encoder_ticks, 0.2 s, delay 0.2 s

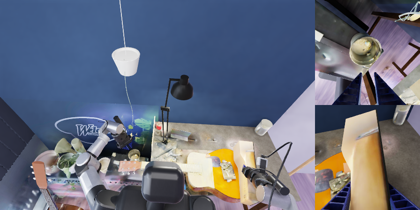R joints 85 -59 -89 -127 -112 39 -90, 266 -538 245, 77 -16 -61, -22 -98 -3, 54. L joints -63 54 -38 -70 85 90 30, 458 218 21, 2 -27 -96, 58 -78 23, 24. Camera -128 0 1157, 68 2 -73, 5 -100 3
3020,1372,1040,603,777,2486,1025,54,1333,2662,1618,1257,3015,3072,2387,24

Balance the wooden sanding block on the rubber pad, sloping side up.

2985,1381,1029,536,767,2503,1012,12,1333,2662,1618,1257,3015,3072,2387,23
